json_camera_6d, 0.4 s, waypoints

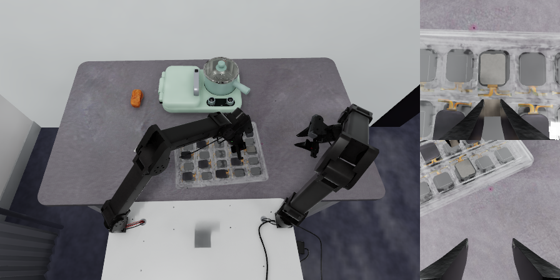R 349 1 907, -58 18 79, 37 -81 45, 43. L 134 26 972, 46 36 81, 15 87 -47, 16. Camera 916, 2 -48 -88
{"right": {"position": [0.349, 0.001, 0.907], "rotation": [-0.726, -0.553, -0.409, 0.366, -0.814, 0.451], "gripper": 0.043}, "left": {"position": [0.134, 0.026, 0.972], "rotation": [0.877, -0.337, -0.342, 0.150, 0.870, -0.470], "gripper": 0.016}}

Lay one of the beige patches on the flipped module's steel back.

{"right": {"position": [0.349, 0.001, 0.907], "rotation": [-0.726, -0.552, -0.409, 0.366, -0.814, 0.450], "gripper": 0.043}, "left": {"position": [0.147, 0.023, 0.967], "rotation": [0.864, -0.331, -0.379, 0.126, 0.872, -0.473], "gripper": 0.010}}
